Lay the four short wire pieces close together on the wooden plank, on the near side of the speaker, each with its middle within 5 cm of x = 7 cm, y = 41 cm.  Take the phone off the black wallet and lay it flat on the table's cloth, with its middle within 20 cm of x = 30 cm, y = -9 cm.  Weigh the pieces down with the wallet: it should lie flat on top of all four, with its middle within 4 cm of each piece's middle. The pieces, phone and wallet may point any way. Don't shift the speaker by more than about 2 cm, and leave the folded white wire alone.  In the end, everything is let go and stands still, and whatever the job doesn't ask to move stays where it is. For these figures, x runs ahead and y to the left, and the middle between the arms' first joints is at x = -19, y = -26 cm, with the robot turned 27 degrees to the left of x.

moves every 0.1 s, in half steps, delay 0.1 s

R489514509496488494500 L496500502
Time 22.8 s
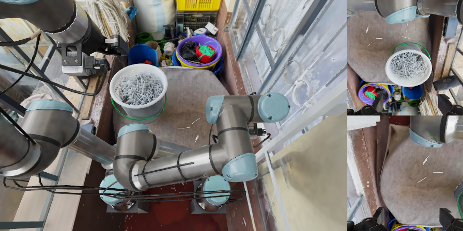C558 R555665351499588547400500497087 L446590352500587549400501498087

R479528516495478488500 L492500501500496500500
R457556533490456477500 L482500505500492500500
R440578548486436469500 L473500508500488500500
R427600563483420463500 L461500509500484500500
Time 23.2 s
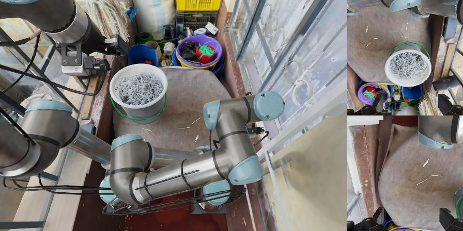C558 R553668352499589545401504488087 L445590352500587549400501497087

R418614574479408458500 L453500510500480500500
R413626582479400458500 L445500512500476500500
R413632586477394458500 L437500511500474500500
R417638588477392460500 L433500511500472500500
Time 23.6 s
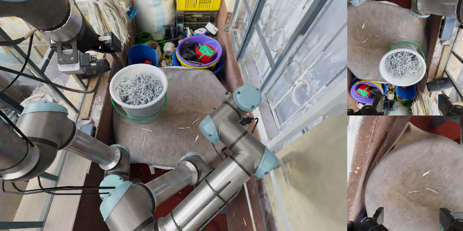C558 R545681360498593536413517453087 L440590353496587549401501490087

R423640588477390462500 L431500509500472500500
R431644589477388466500 L431500507500472500500
R439646590476388468500 L433500505500474500500
R449650590476386472500 L440500503500476500500
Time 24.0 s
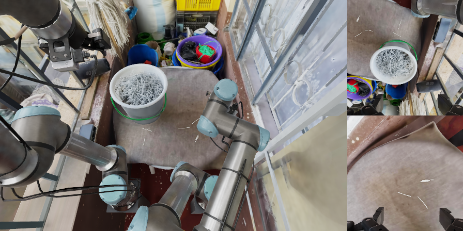C558 R536697371499596527447522418087 L432590355490587548402501478087

R457650591476386474500 L446500502500478500500
R465652592476384478500 L456500501500482500500
R473652592475384482500 L466500499500486500500
R483654593475384484500 L478500498500490500500
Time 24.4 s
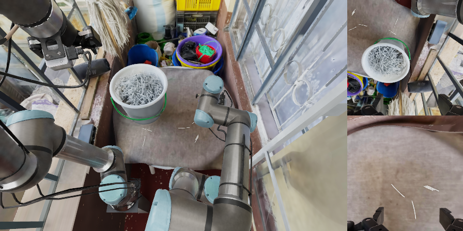C558 R531715382500599516493516402087 L425590355486587547405501469087

R489654595475384488500 L486500499
R495650588477390490500 L492500499
R498650578478398494500
R499638560484424497500
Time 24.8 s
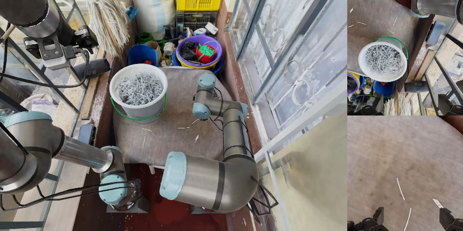C558 R529733393500600506539505408087 L423591355484587546406501466087

R501626544490450499500
R500600528494472500500
R499578516496486500500
R500552506498494500500
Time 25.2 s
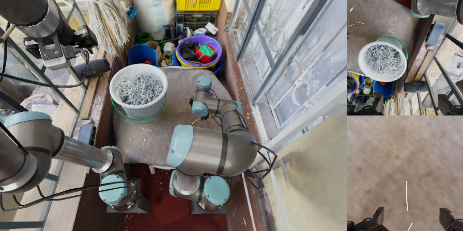C558 R529748400500600501561500421087 L423591355484587546406501466087

R498532502
R498518500
R498510500
R500506500
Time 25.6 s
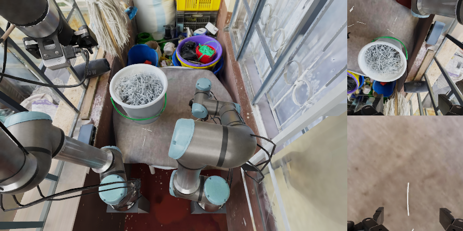C558 R529752400500600500562500422087 L423591355484587546406501466087

hold
hold
hold
hold
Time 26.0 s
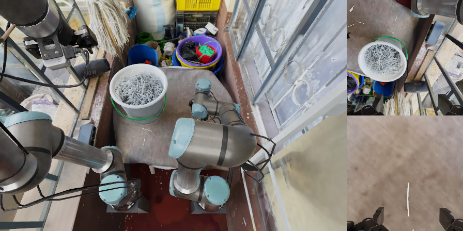C558 R529753400500600500563500422087 L423590355484587546406501466087

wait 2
R500516502500498500460
R500534506500498500460
R499550508500498500460
R499560508
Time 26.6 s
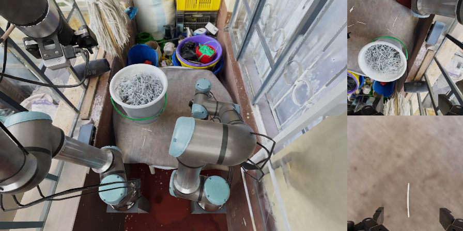C558 R529755401500600500563500422081 L423590355484587546406501466087

R499560508500498500460
R500556506500498500460
R500548506500498500465
R500540504500498500465
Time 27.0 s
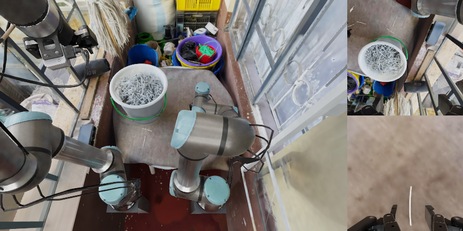C558 R529762401500600500564500423042 L423590355484587546406501466087

R500530502500498500476
R500522502500498500490
R500514500
R500510500
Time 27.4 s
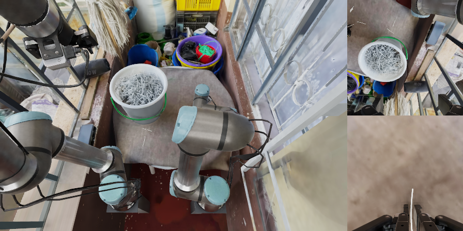C558 R529766402500600500564500423012 L423590355484587546406501466087

R500506500
hold
hold
hold
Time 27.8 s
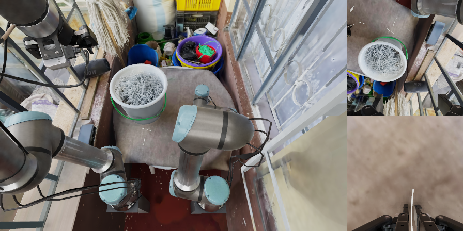C558 R530767402500600500564500424013 L423590355484587546406501466087

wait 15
R500502500500500500487
R500500500500500500487
R500500500500500500487
hold
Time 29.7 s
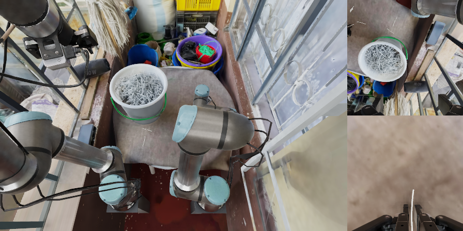C558 R530767402500600500564500424008 L423590355484587546406501466087

R498486498
R498474498
R500462500
R500452500
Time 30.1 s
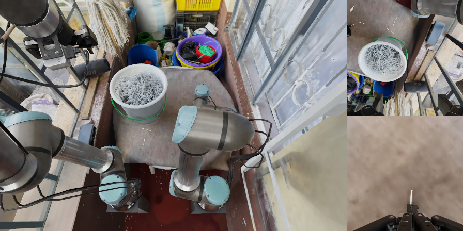C558 R530766401500600500565500424003 L423590355484587546406501466087

R500452502
R500456502
R500468502
R500478502
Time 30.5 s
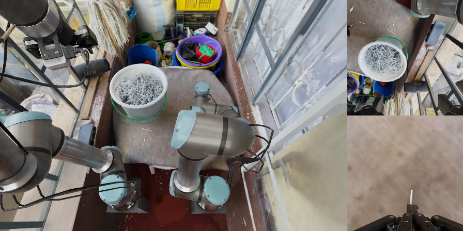C558 R529761401500600500565500424003 L423590355484587546406501466087

R500486502
R500492502
R500494502
hold
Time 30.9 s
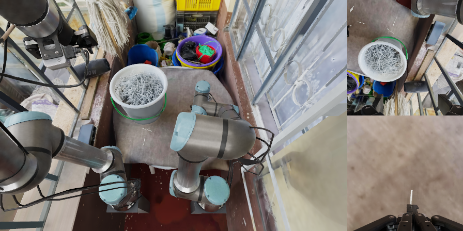C558 R529759401500600500565500424003 L423590355484587546406501466087

hold
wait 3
R498478500500498500497
R496454498500494500497
R479422484500490502497
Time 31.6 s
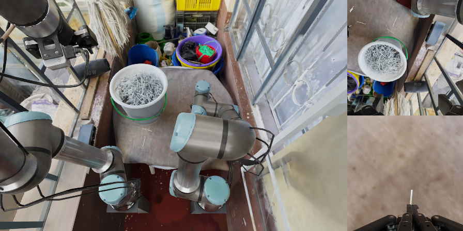C558 R529757402500600500565500424003 L423590355484587546406501466087

R462398473500484502497
R428398448500480504497
R399404428500478504497
R369422406500474504497
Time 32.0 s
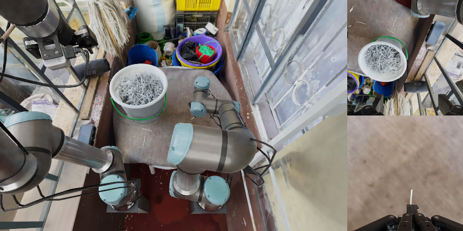C558 R525747399499600500569501427003 L423590355484587546406501466087

R346436388500472506497
R331448375500472506497
R322454368500470506497
R316456367500470506497
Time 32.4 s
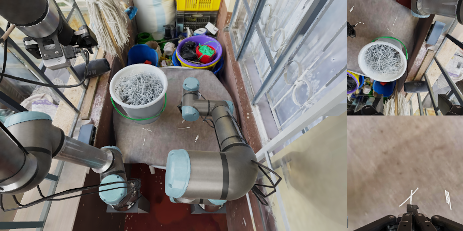C558 R508738387497600500576502435003 L423590355484587546406501466087

R313456369500470506497
R309456375500470506497
R307456379502470506497
R300454390502470506497
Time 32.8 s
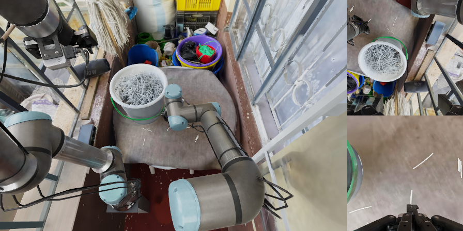C558 R485733372495600500584504445003 L423590355484587546406501466087

R295454398502468506497
R290454414502468506497
R285456427502468504497
R281456451502470504497
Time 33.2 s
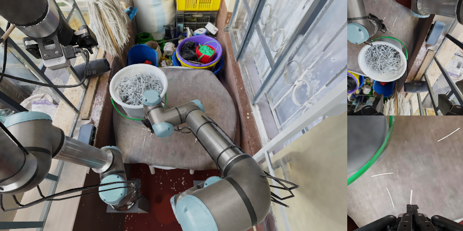C558 R461727360492600500590507457003 L423590355484587546406501466087

R277456473502470504497
R277456501502470506497
R276456523502470506497
R282458549502470506497
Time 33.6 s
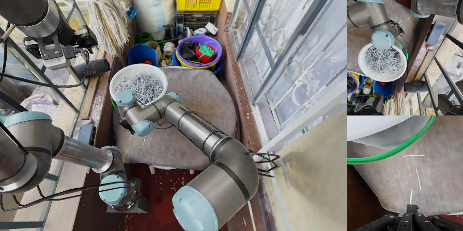C558 R435722357490600500594509469003 L423590355484587546406501466087

R286458570504470506497
R298460595504468504497
R307460612504468504497
R321464633504468504497
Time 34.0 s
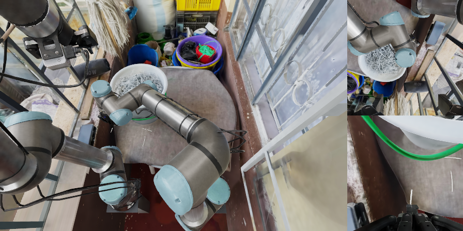C558 R409716365487599500597512481003 L423590355484587546406501466087

R332468648504470506497
R358476656504472506497
R378482657504472504497
R406488649504476504497
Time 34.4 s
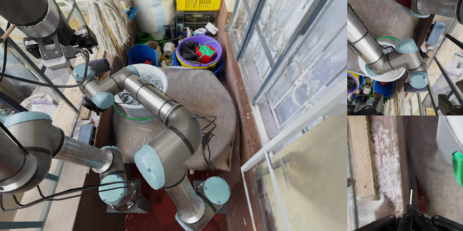C558 R389712382485599500599515493003 L423590355484587546406501466087

R429494639502478504497
R431504619502482502497
R428514605502486502497
R415526584502490502497
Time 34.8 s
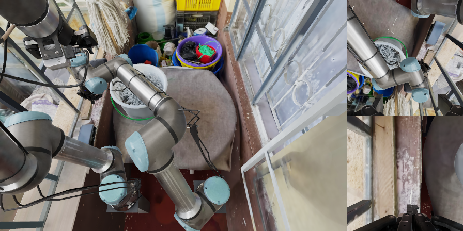C558 R378710399483599500599517503003 L423590355484587546406501466087

R403536567500494500497
R410544547
R417550532
R436556517
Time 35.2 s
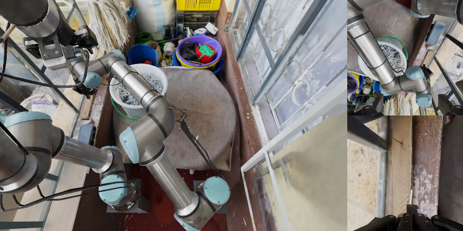C558 R368714408483599500598517506003 L423590355484587546406501466087

R453560510
R468558504
R478552500
R486538501
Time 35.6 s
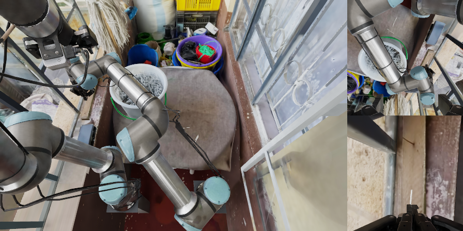C558 R361720410483599499598517506003 L423590355484587546406501466087

R492526499
R496520498
R498514498
R500510498
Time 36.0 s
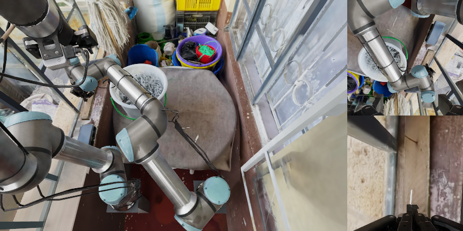C558 R360723410483599499598517506003 L423590355484587546406501466087

R500508498
R500506498
R500504498
hold
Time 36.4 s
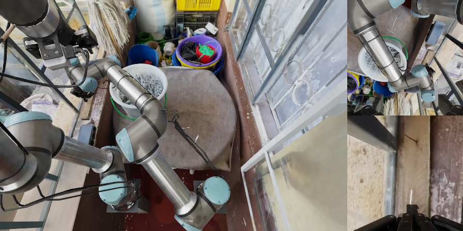C558 R360724410483599499598517506003 L423590355484587546406501466087

hold
hold
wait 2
R500500500500500500514
R500500500500500500509
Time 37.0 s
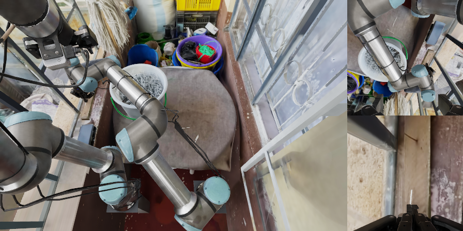C558 R360724410483599499598517506003 L423590355484587546406501466087

R500500500500500500509
R500500500500500500509
hold
hold
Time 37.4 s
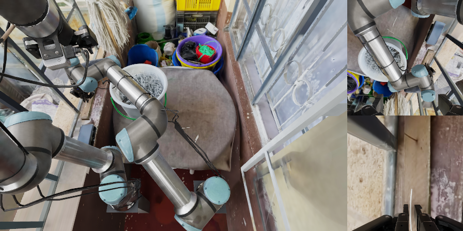C558 R360724410483599499598517506012 L423590355484587546406501466087

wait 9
R506476500
R514452499
R539436493500506500514
R563422489500512500514
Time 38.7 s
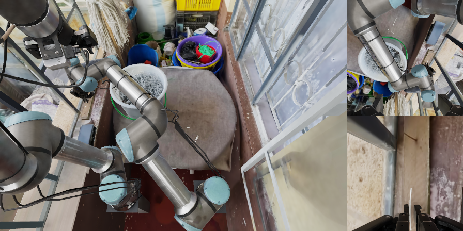C558 R360723410484599499598516506011 L423590355484587546406501466087

R588424475498522500514
R607434462496528498514
R599450443496530498500
R586462430496530498500
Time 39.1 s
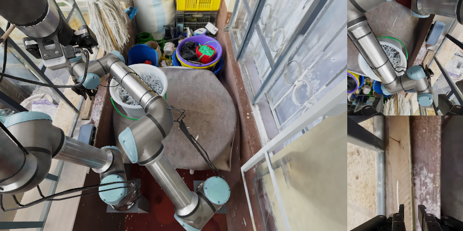C558 R369714407484599499599516499025 L423590355484587546406501466087

R578478404496532496500
R571490381496536496500
R585502356494542496500
R601512337494546496500
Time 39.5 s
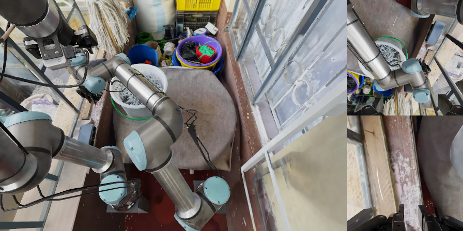C558 R379711397486599499598514485025 L423590355484587546406501466087

R625524333494550494500
R643534334494554494500
R662542346494556494500
R675548357494556494500
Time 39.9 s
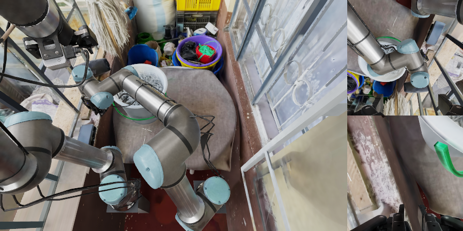C558 R393714377488599499593511465025 L423590355484587546406501466087

R690552376494556494500
R699554393494556494500
R709554418496558494500
R716556436496558494500
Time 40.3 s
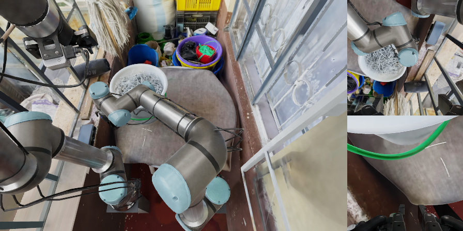C558 R415720362491600499583507444025 L423590355484587546406501466087

R721556463496558494500
R724556483496558494500
R722556511496558494500
R720556533496558494500
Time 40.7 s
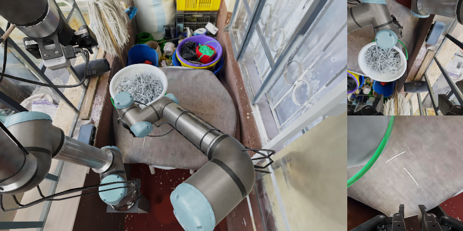C558 R441727356494600499567504426025 L423590355484587546406501466087

R716556557498558494500
R711556574498558494500
R706556590498556494500
R703556600498556494500
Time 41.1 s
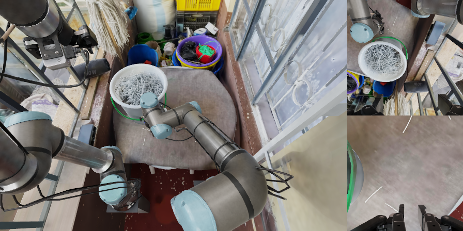C558 R467734362496600499548501412025 L423590355484587546406501466087

R694554607498556494500
R690552613500556494500
R670554607500552494500
R653558600500548496500
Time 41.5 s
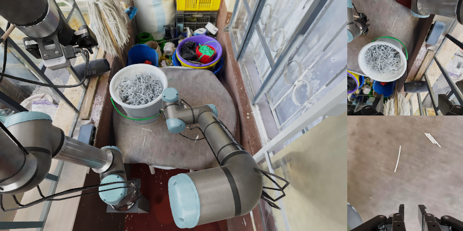C558 R491740375499600500526500403025 L423590355484587546406501466087

R618566579500536496500
R590574561500524498500
R559568539500514498500
R536562523500508500500
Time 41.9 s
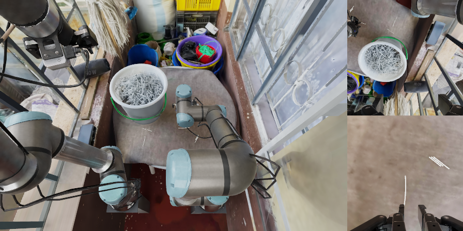C558 R506748385500600500510500401025 L423590355484587546406501466087

R521542512
R512528507
R506514502
R502508502
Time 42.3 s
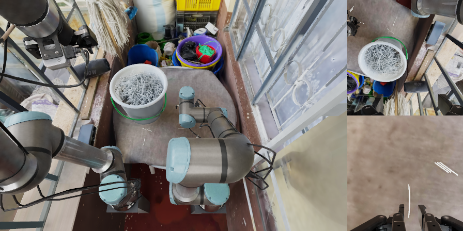C558 R509754387500600500508500400025 L423590355484587546406501466087

hold
hold
hold
hold
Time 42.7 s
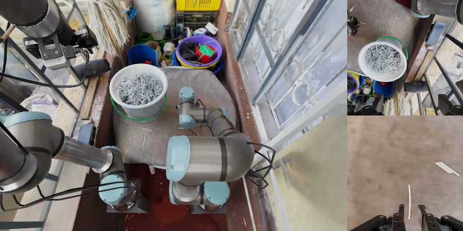C558 R509754387500600500507500400025 L423590355484587546406501466087

hold
R500514500500498500487
R500530500500498500487
R500546500500498500487
R500554498
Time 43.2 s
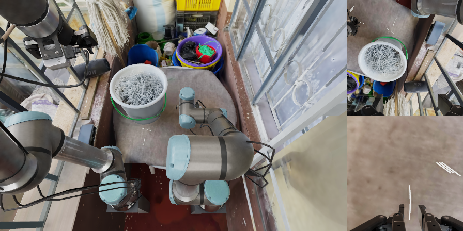C558 R509756388500600500508500400020 L423590355484587546406501466087

R500556498
R500552498
R500544500
R500536500
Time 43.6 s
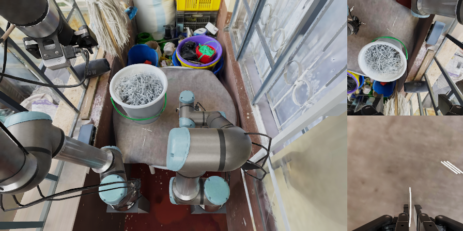C558 R509762387500600500508500400012 L423590355484587546406501466087

R500526500
R500520500
R500514500
R500510500
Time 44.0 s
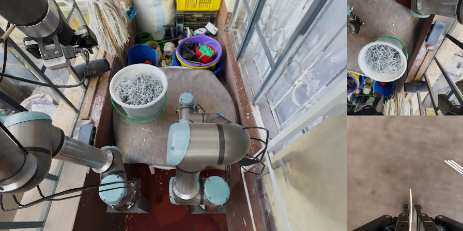C558 R509766387500600500508500400012 L423590355484587546406501466087

R500506500
hold
hold
R500500500
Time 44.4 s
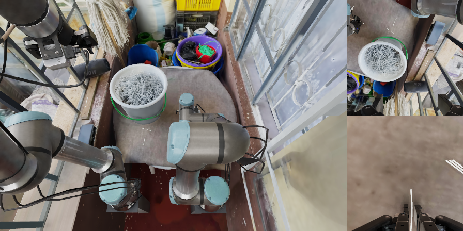C558 R509767388500600500508500400012 L423590355484587546406501466087

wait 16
R500500500500500500487
R500500500500500500487
R500500500500500500487
hold
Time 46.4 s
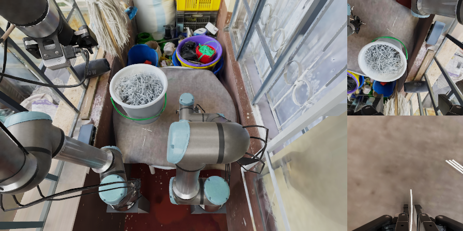C558 R509767388500600500508500400008 L423590355484587546406501466087

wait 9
R500490500
R500480500
R498466498
R498454500
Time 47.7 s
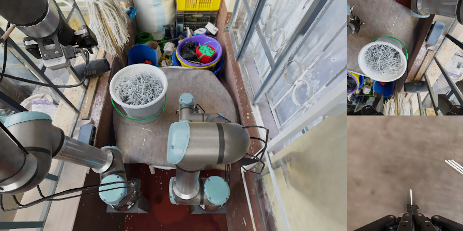C558 R509766387500600500508500400003 L423590355484587546406501466087

R498456500
R498460500
R498470500
R500480500
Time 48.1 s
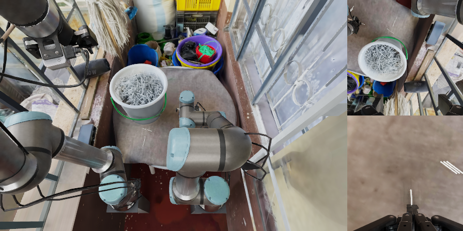C558 R509761387500600500508500400003 L423590355484587546406501466087

R500488502
R500494502
R500496502
hold
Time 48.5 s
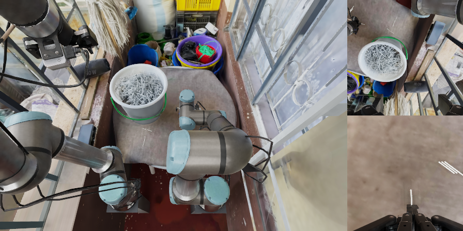C558 R509759387500600500508500400003 L423590355484587546406501466087

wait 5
R496476498500494500497
R494452496500488502497
R479420484500478502497
R466396475500470504497
R434396451502464504497
